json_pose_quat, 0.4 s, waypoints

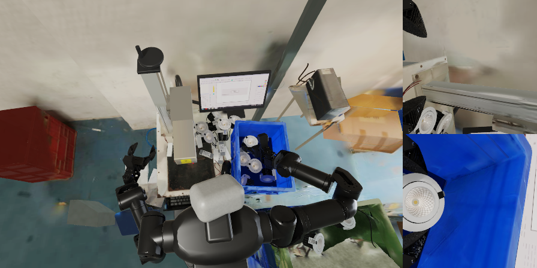R 464 -287 87, 71 15 -69, 21 -98 0, 88. L 481 345 170, 92 -24 -29, -25 -97 2, 92. Camera 60 35 1281, 37 -2 -93, -9 -100 -2
{"right": {"position": [0.464, -0.287, 0.087], "rotation": [0.041, -0.915, -0.096, -0.390], "gripper": 0.088}, "left": {"position": [0.481, 0.345, 0.170], "rotation": [0.082, 0.798, -0.095, 0.589], "gripper": 0.092}}

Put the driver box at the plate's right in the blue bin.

{"right": {"position": [0.464, -0.287, 0.086], "gripper": 0.092}}
